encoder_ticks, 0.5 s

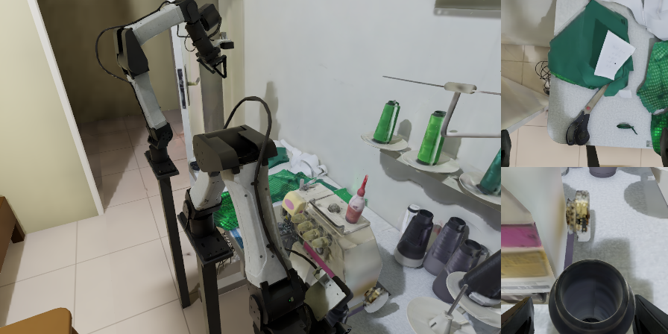R joints -90 125 65 -29 -61 -87, 147 -567 93, 87 -1 -49, -2 -100 -3, 67. L joints 14 78 98 -84 7 11, 278 269 396, 45 -1 -89, 2 -100 2, 98. Camera -180 -806 659, 42 75 -51, 87 -49 0
1023,3471,2783,1719,1354,1055,67,2205,2936,3163,1092,2123,2171,98

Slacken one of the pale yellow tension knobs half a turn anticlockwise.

968,3348,2860,1418,1335,1072,68,2205,2936,3163,1092,2123,2171,98
